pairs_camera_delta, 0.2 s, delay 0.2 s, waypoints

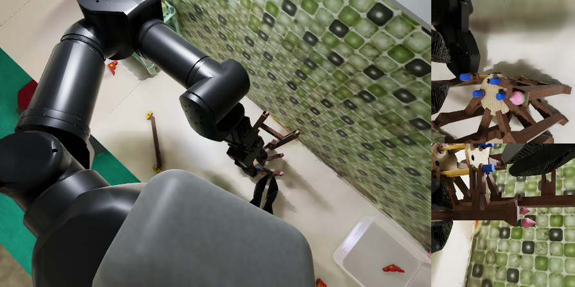R 182 116 766, 37 -85 38, 92 38 -7, 12. L 131 73 682, 40 44 80, 57 -81 16, 22. Camera 851, 0 -15 -99

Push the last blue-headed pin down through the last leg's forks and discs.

R: position x=+0 y=+2 z=+2 rotation rx=+0.0 ry=-0.1 rz=+0.0 grip=-12 | L: position x=+1 y=-3 z=+4 rotation rx=+0.4 ry=+0.2 rz=-0.1 grip=+1
